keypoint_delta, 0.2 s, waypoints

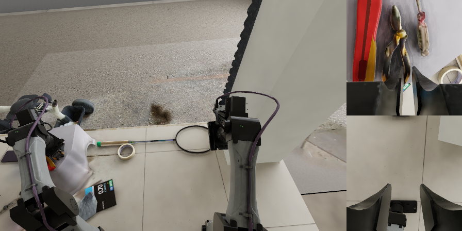R 171 585 332, -5 88 46, 100 1 8, 42. L -498 667 354, -37 88 30, 46 -11 88, 12. Camera 886, 0 77 64, 100 0 0

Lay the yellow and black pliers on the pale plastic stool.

R500500500495500500504500500 L501515502489493500500492522
